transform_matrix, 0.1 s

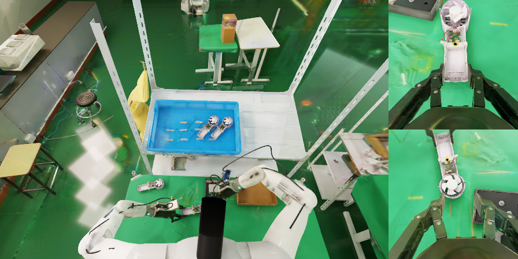R 366 -65 98, -1 51 -86, 100 1 -1, 54. L 324 95 23, 15 -72 -67, -98 -21 0, 40. Camera -78 49 1335, 63 -1 -78, -1 -100 1
right matrix: -0.010 1.000 -0.013 0.366 0.862 0.015 0.507 -0.065 0.507 -0.006 -0.862 0.098; gripper: 0.054
left matrix: 0.146 -0.977 0.154 0.324 -0.656 -0.212 -0.725 0.095 0.741 0.005 -0.672 0.023; gripper: 0.040

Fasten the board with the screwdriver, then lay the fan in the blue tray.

right matrix: 0.075 0.995 0.063 0.376 0.801 -0.098 0.590 -0.099 0.594 0.006 -0.805 0.106; gripper: 0.055
left matrix: 0.146 -0.977 0.153 0.324 -0.655 -0.211 -0.726 0.095 0.742 0.006 -0.671 0.023; gripper: 0.000
